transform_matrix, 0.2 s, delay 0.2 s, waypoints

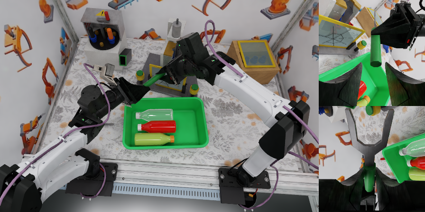R 326 45 254, 48 52 -71, -49 -51 -71, 20. L 265 108 248, 74 -68 0, -47 -51 72, 42. Camera -131 35 850, 47 1 -88, 5 -100 1
right matrix: 0.730 -0.491 0.476 0.326 -0.684 -0.511 0.521 0.045 -0.013 -0.706 -0.708 0.254; gripper: 0.020
left matrix: 0.488 -0.469 0.736 0.265 0.527 -0.514 -0.677 0.108 0.696 0.718 -0.004 0.248; gripper: 0.042

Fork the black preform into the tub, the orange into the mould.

right matrix: 0.727 -0.496 0.475 0.326 -0.687 -0.507 0.521 0.045 -0.018 -0.704 -0.710 0.254; gripper: 0.005
left matrix: 0.470 -0.479 0.741 0.288 0.551 -0.497 -0.670 0.091 0.689 0.724 0.030 0.260
